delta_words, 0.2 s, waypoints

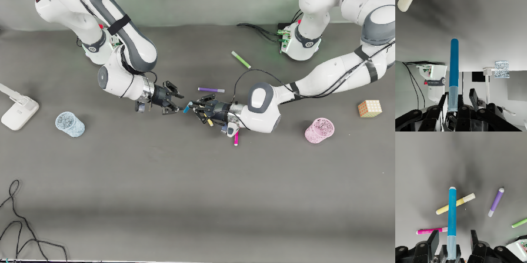R -103 899 461, 63 76 13, 1 -17 98, 46. L -54 896 447, -88 29 38, -39 4 -92, 16. Camera 1057, -3 94 34, 100 4 0

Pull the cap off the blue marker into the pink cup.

R right 21 down 33 near 1 tipnear 1 ccw 1 open 1 L right 1 tipaway 0 close 16
